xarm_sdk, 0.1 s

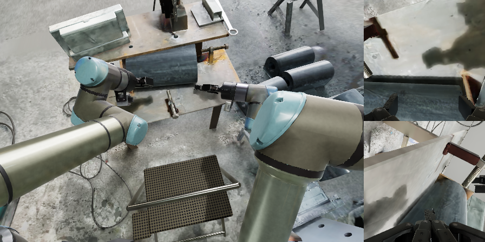R 720 -42 46, 23 95 -19, -48 29 83, 0. L 667 194 113, 51 -11 -85, -4 99 -16, 87. Camera 206 -56 730, 44 9 -89, 9 -99 -5
right.set_servo_cartesian([720.0, -42.2, 46.2, 103.1, 31.6, 173.2])
right.set_gripper_position(0)
left.set_servo_cartesian([666.8, 194.3, 112.9, -169.4, 30.1, -172.1])
left.set_gripper_position(846)

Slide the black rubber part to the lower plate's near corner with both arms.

right.set_servo_cartesian([720.1, -38.9, 44.9, 103.2, 31.5, 173.3])
left.set_servo_cartesian([667.0, 194.0, 113.1, -169.4, 30.1, -172.1])
left.set_gripper_position(850)
